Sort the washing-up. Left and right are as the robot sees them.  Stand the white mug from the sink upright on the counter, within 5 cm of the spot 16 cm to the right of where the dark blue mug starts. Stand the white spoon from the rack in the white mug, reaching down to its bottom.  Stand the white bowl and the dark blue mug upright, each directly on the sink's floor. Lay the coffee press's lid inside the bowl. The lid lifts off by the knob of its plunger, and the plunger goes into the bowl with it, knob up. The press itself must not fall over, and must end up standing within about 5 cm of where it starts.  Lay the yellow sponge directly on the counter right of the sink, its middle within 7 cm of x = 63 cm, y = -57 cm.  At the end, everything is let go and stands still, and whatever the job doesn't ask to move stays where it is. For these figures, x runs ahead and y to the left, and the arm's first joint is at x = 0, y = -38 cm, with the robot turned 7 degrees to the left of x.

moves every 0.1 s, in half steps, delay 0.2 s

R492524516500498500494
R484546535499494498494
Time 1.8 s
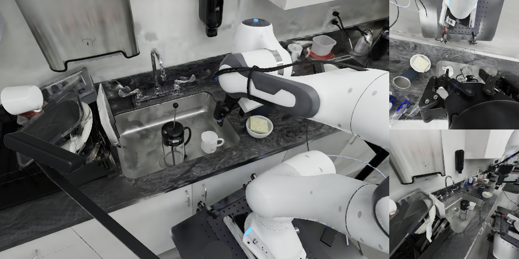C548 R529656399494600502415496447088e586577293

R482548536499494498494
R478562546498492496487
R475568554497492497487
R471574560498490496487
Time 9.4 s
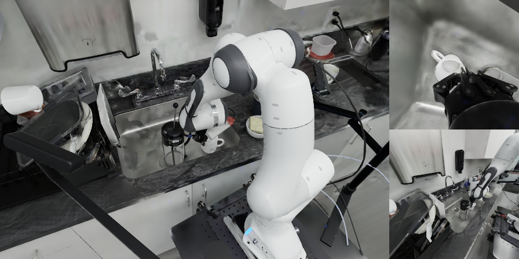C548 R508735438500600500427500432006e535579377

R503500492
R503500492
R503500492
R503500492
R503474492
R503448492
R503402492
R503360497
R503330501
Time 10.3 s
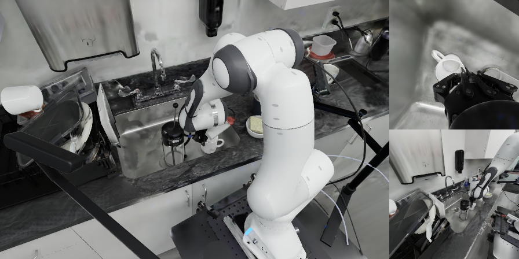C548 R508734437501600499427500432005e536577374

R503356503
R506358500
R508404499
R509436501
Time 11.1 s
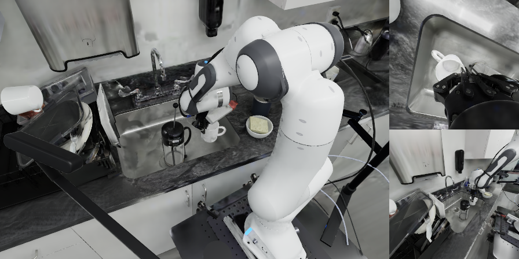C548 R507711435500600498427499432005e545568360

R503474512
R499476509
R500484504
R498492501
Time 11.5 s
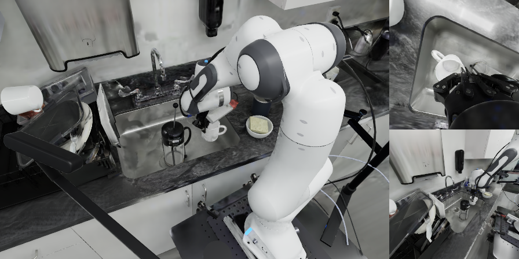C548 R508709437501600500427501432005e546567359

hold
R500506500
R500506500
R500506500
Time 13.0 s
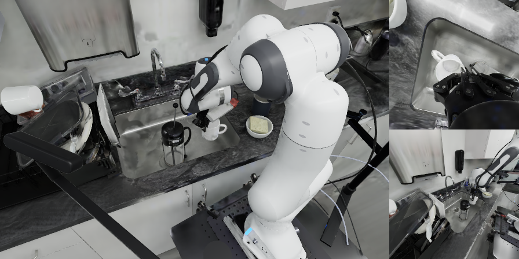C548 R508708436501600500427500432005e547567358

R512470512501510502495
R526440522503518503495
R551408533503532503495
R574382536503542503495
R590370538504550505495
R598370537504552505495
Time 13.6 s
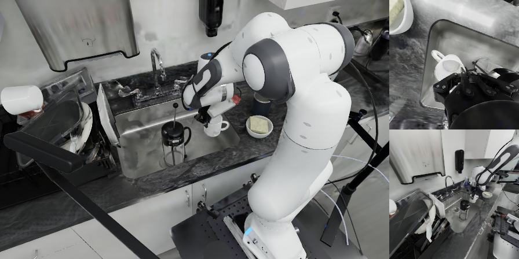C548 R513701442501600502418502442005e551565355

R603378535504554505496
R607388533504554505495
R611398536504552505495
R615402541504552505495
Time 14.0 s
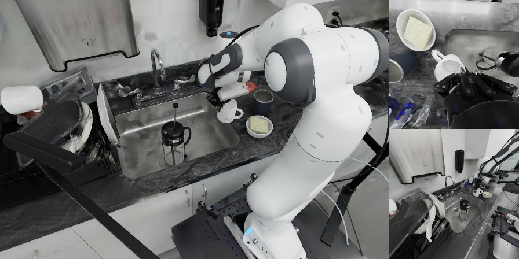C548 R528684449499600505406501467005e559563348

R607416538503546503495
R596428533503542503495
R584440530502536504495
R555456518501526502495
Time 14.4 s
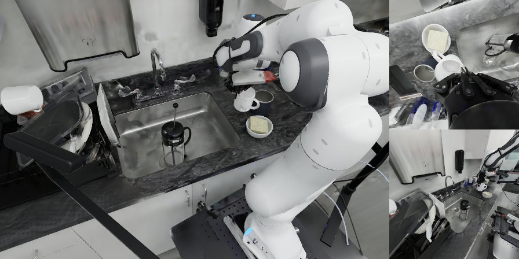C548 R545673457499600509400500492005e564562343

R556460520501524502496
R561462522501526502495
R574460527501530502496
R562466524501524502495
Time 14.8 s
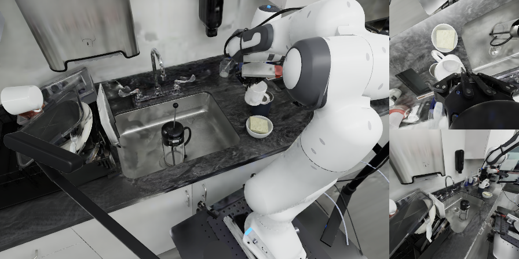C548 R555668461499599511400499506005e565562342

R566472529501524502495
R568478532501526502495
R575480540501530502496
R560486535501524502496
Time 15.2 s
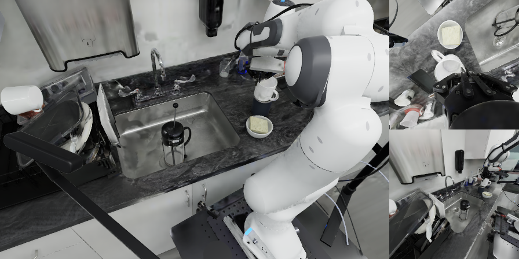C548 R566664464500599513402497520005e566562343

R563494541499526503495
R564500545499528503495
R571504551498532505496
R553504545498524505496
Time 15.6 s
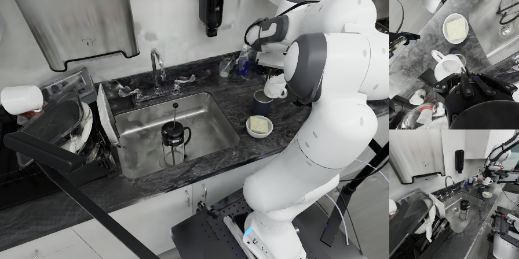C548 R577663468503599514405498533005e566563346

R554516547496526506495
R553524549494528507495
R562532554492532508495
R547526545494524507496
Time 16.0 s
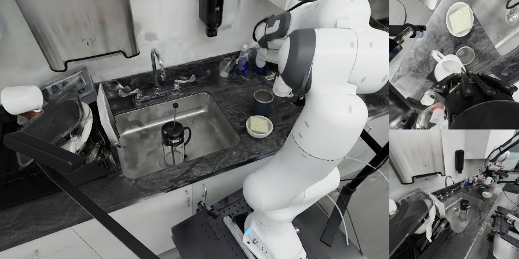C548 R587665473504599513411498545005e565564353

R547536545490526506495
R543544547489526509495
R549552549487530510496
R539542542489524509495
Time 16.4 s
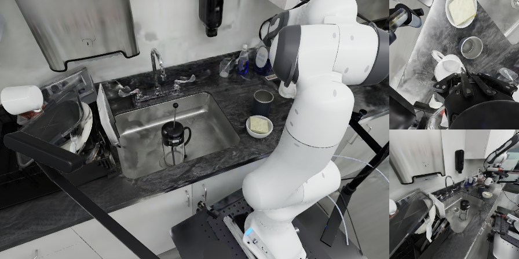C548 R596671478505599509418499557005e564567363

R539550542490522508496
R535558542490522508496
R534566540489522511495
R528572536491520510495
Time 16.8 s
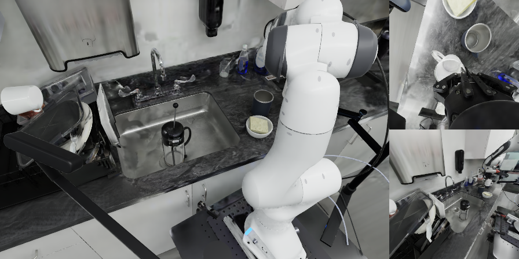C548 R603678483505600504425501566005e563573374

R521572530493516509496
R511564526495512509496
R501546523498508510496
R494536522499506509495
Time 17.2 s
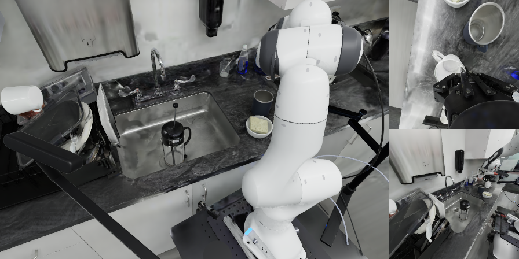C548 R608689485504600499431504572005e563578383

R491528521502504510496
R492524516504504509496
R492522516504502509495
R494520516505502507496
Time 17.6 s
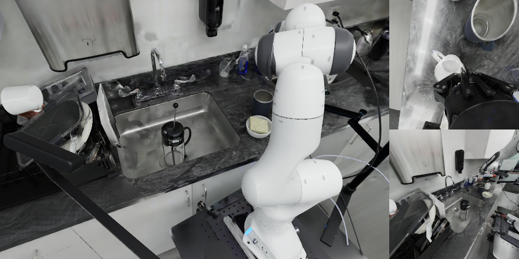C548 R608695486503600497432504573005e563581387

R494520516505502507495
R491522515506502508496
R491522515504502509496
R492518512504502509495
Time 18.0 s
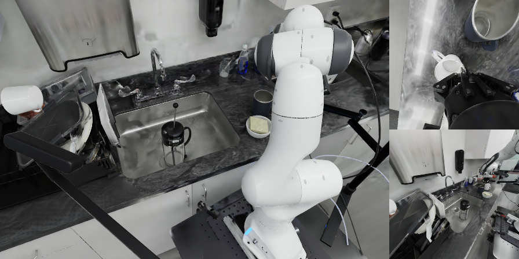C548 R609697486503600497432504573005e563583388

R494512511505500507495
R495506513505500507495
R493502514506500508495
R492502512506500508495
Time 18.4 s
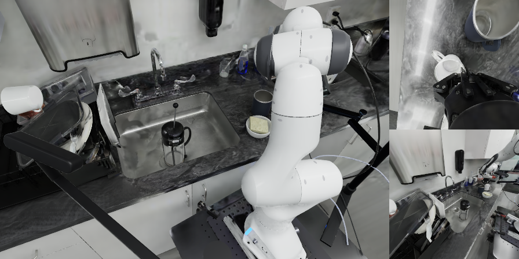C548 R609699486503600497432505573005e563583389

R492502512506500508495
R494502511505500507496
R497502508
R498502505501498502529
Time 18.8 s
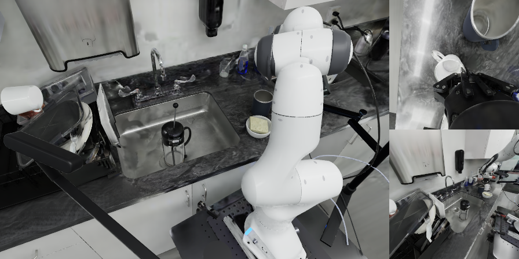C548 R608699487501600498433502574005e564583389

R496504502501498502529
R496504502500498500529
R499506498498500501517
R500506496497500499505
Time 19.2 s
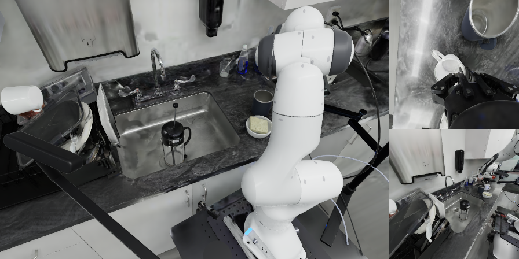C548 R607698488500600500432500573030e564583389

R502506495
R503504497
R501504497
hold
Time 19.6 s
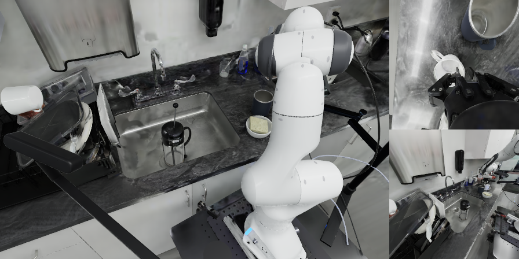C548 R607699488500600499432500573035e564584389

hold
hold
hold
hold
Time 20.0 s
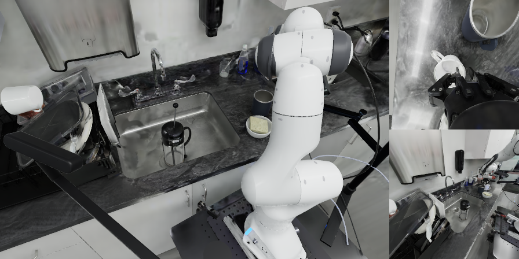C548 R607699488499600499432500573035e564584389

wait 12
R502470499
R500442500
R493408499504500500500
R482384494507498501500
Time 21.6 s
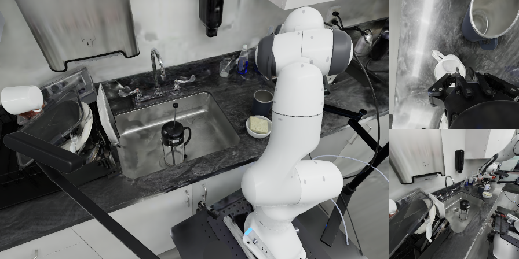C548 R608698488501600498432502573035e564583388

R457376485515492500500
R437376479523486499500
R415402468528480499500
R401428459532478499500
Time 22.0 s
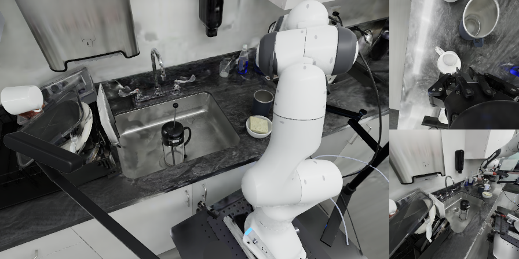C548 R606682490503600503430500571035e563578382

R408456456530478500500
R406470451524474501505
R404476447518468501505
R413478452513468501505
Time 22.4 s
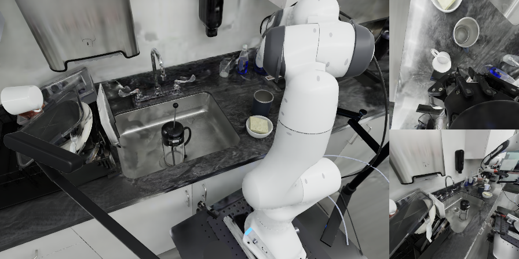C548 R595672488504599515423493564035e562570370

R410480451504460500500
R411484448497454499500
R413490448490450498500
R414496445484448498500
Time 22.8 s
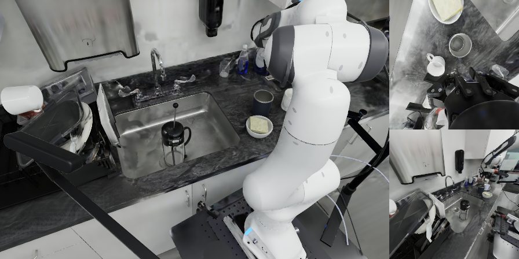C548 R583670483502599517414494551040e562567362

R423502452482448499500
R435508460481448501500
R452522473483456501500
R465532484487466501500
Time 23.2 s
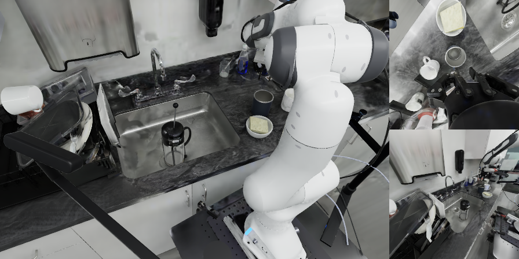C548 R572671476501600507404499530040e561566361

R476536495492476501500
R482540499494482500500
R484536502496486502500
R484530504499490503500
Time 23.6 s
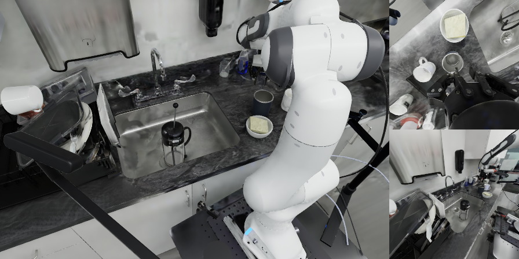C548 R569675474501600500402501518040e560567363

R484524504502492504500
R483522507504492505500
R484520509504492505500
R484522509504492505500
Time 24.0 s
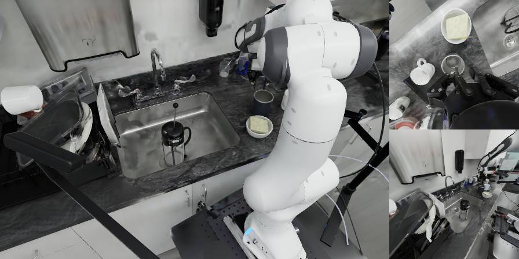C548 R569680473502600498401503516040e559568365

R482522510505492507500
R482518510507494506500
R482512510507494506500
R482508508508494508500
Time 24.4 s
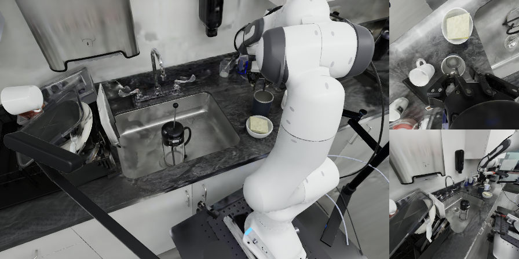C548 R570682473503600497401504515040e558569366

R482506508508494508500
R482504508508496508500
R481504506506496508500
R484506502505496507500
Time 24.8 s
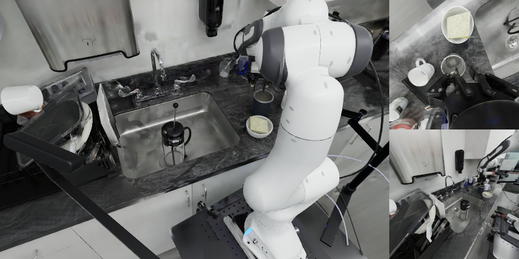C548 R569682474503600498401503514040e558569367

R491506499502498506500
R497504497
R500502496
hold
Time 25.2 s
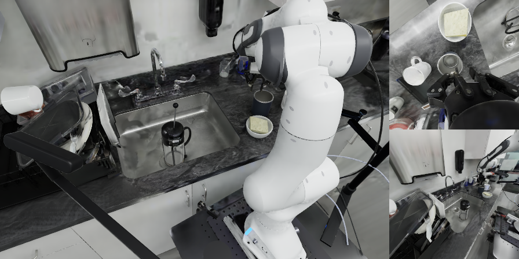C548 R567683475500600499401500513040e558569367

hold
R499496498
R497496499
R499496498
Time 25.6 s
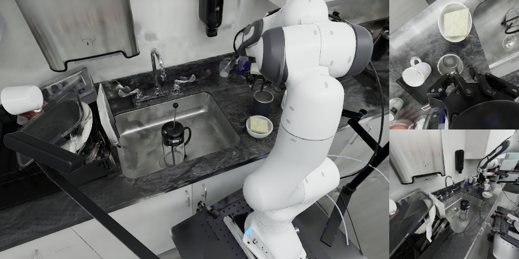C548 R567683474500600500401500513040e558569367

R499496498
R499496498
R499496498
R499496498
R499496498
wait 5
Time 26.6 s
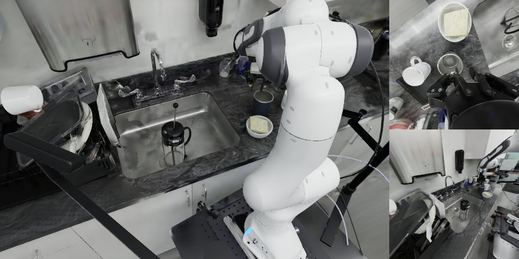C548 R567683474500600500401500513040e558569367

R498528496
R497552497
R496568500
R498578505
R500570511
R504558514
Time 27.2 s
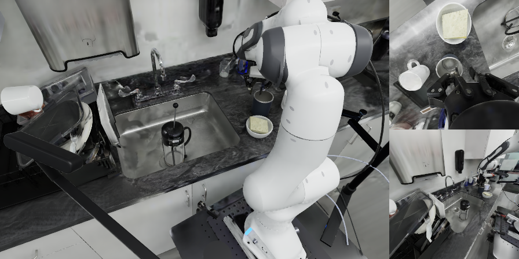C548 R566689472499600499401499514040e558569368

R505540517
R507524517
R507516517
R506512515
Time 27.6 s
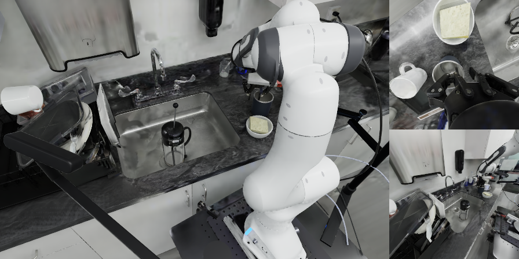C548 R566695472499600499401500514040e557571370

R504510516
R504512516
R504512514
R503510512
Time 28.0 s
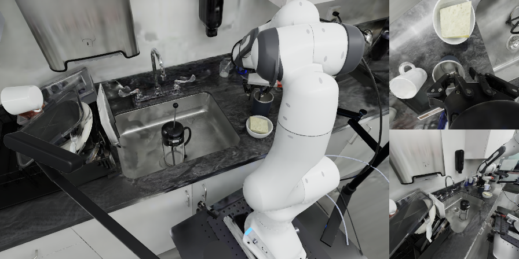C548 R566695473499600499401499513040e557571371

R502506510501498497461
R501502508499500498461
R500498506500500500462
R502496504500500500478
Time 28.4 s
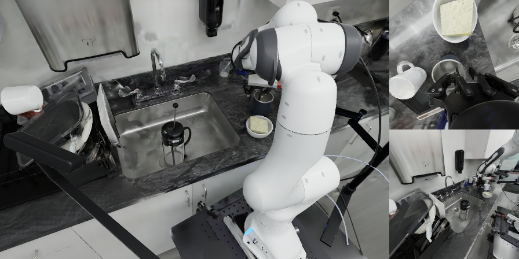C548 R567697474500600500401500513023e556572372

R500496500500500500493
R500496496500500500495
R500496496500500500495
R500496496500500500495
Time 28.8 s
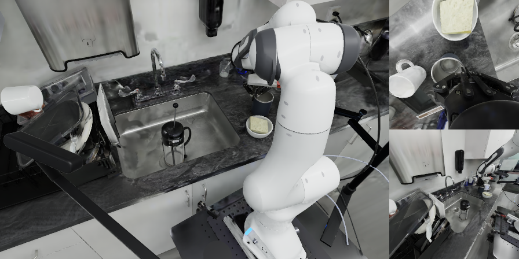C548 R567696474500600500401500513006e557571372

R500496496
R500496496
R500496496
R500496496
R500480496
R500462496
R500434496
R500408496
R503418497
R507438497
R508464494
R508482494498502494495
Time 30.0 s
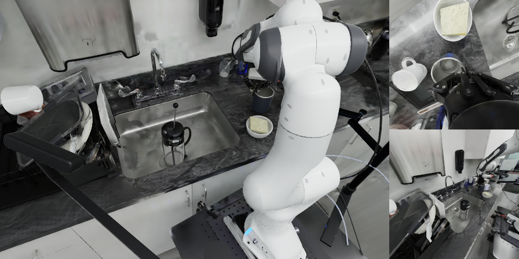C548 R565687475498600501401498512006e558570369

R508490494498502494495
R509490496498502494495
R507490497
R504490498
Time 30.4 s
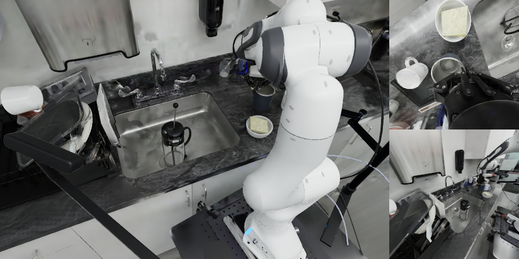C548 R566686474499600500401499512006e558569367

R500490500
R498492501
R496494500
hold
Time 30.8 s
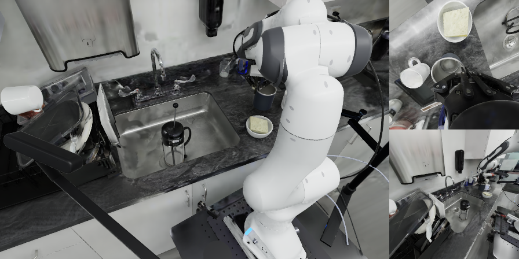C548 R567685474500600500401500513006e558569367

hold
hold
hold
hold
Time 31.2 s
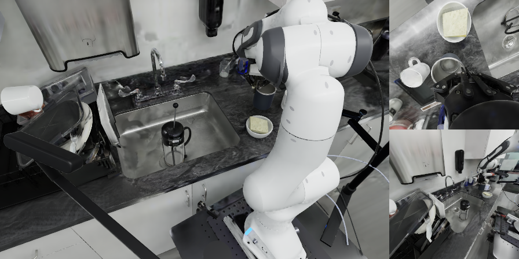C548 R566684474500600500401500513006e558569366

R487490495500494500495
R474478489502490499495
R446474479502480499495
R422476470504472500495
R410482462503468503495
R405494453503466503495
R409500447503464503495
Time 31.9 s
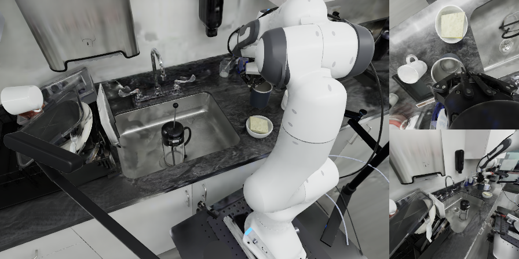C548 R558681472501600500400501503006e557567363

R412504446505464502495
R438506461506472504495
R440508460506474504495
R439510458506472504495
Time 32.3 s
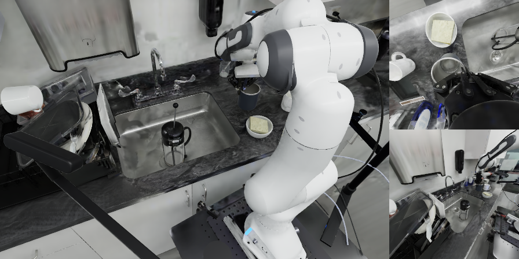C548 R544681465501600500401501488006e557566358

R428512452508470503495
R441510462508476503495
R439514458508476503495
R439518454506476504495
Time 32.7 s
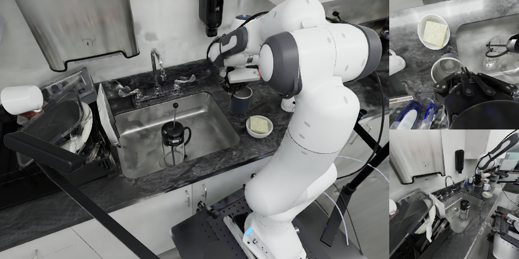C548 R535682459500600500403500477006e557565355

R434524445506472504495
R447518457506478504495
R448526454506476504495
R449530452506474504495
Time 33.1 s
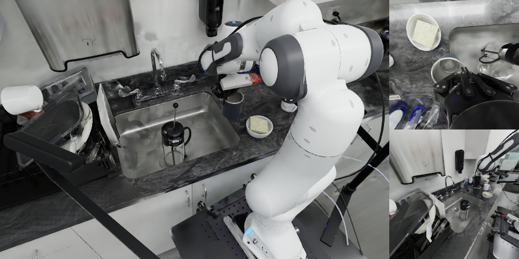C548 R526685452500600500405500468006e556564353

R443538446504472505495
R455532456504478505495
R459540454504478505495
R463550453505476507495
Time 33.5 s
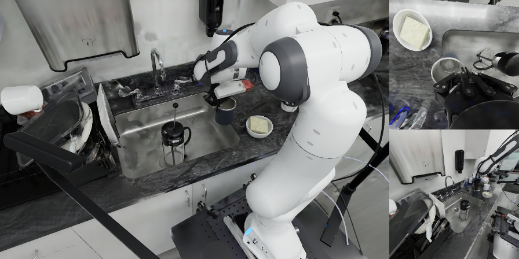C548 R519690445500600499409500458006e555564351

R461562449505474507495
R470578450502476506495
R480590452502480504495
R490600461502482504495
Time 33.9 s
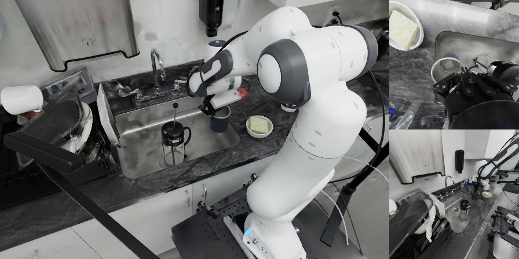C548 R515696438500600500415500448006e554564352

R497608471502486504495
R502612478500488504495
R502612484500490504495
R501584491502494504495
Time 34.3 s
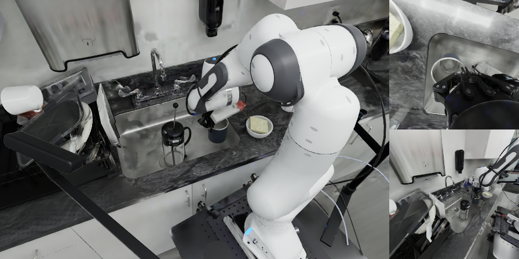C548 R515709432501600500419501442006e550566356

R498576496
R497568497
R495562498502498506495
R496556500
